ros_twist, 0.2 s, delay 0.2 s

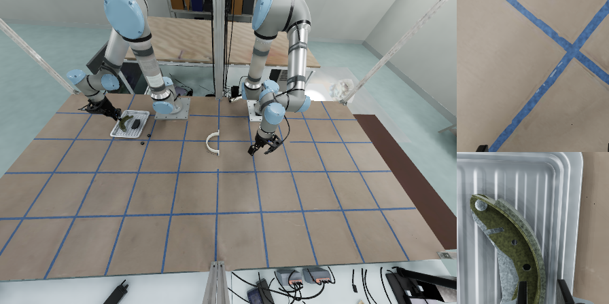R 172 -708 59, 0 1 -100, -2 -100 -1, 26. L 468 228 128, 0 0 -100, 63 -78 0, 88. Camera 866 9 805, -50 7 -86, 3 100 6

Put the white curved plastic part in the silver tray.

right_twist: {linear: {x: 0.000, y: 0.000, z: 0.000}, angular: {x: 0.00, y: 0.00, z: 0.00}}
right_gripper: {position: 0.026}
left_twist: {linear: {x: -0.003, y: -0.007, z: 0.000}, angular: {x: 0.00, y: 0.00, z: 0.00}}
left_gripper: {position: 0.088}
